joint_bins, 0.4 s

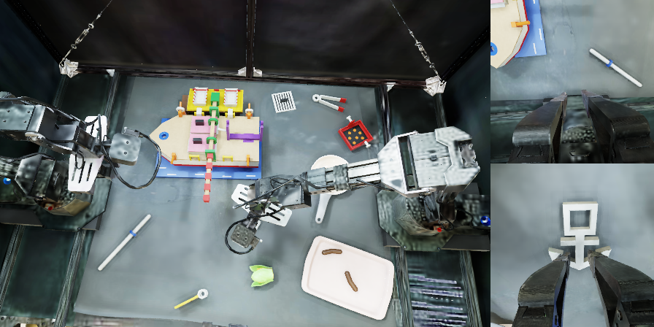R joints 2 23 12 0 55 -60, -17 -54 18, 0 -1 -100, 45 90 -1, 18. L joints 0 -38 33 1 83 -1, 9 276 235, 0 -17 -99, -100 0 0, 15. Camera -208 -18 899, 35 2 -94, 6 -100 0

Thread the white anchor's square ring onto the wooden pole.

128 128 128 128 128 128 73 128 128 128 128 128 128 63
